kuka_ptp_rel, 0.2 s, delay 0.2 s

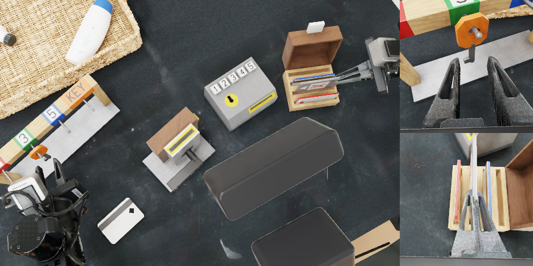R joints -30 92 -58 51 72 -110, 291 -295 93, 31 81 -49, 93 -36 -1, 4. L joints -5 82 -24 -62 3 2, 410 280 106, 91 -9 -39, -9 -100 2, 31. Camera 199 76 817, 18 -10 -98, -49 -87 0

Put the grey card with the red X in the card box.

R: PTP_REL {A1 -0.05, A2 0.62, A3 1.53, A4 -2.80, A5 0.51, A6 0.45}
R: GRIP(0.0)
L: GRIP(31.1)
